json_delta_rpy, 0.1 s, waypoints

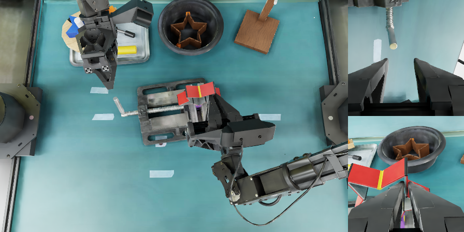R 25 -73 145, 95 18 -24, 15 -98 -14, 3. L 64 152 153, -56 -8 -82, -81 -14 57, 29. Camera -139 0 674, 23 2 -97, 0 -100 -2

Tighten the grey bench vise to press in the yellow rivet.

{"right": {"position": {"x": 0.6, "y": 0.0, "z": 0.2}, "rotation": {"roll": 0.0, "pitch": -0.2, "yaw": -0.1}, "grip": 0.00}, "left": {"position": {"x": 0.3, "y": 0.2, "z": 3.0}, "rotation": {"roll": -0.5, "pitch": -0.6, "yaw": 0.2}, "grip": 0.39}}
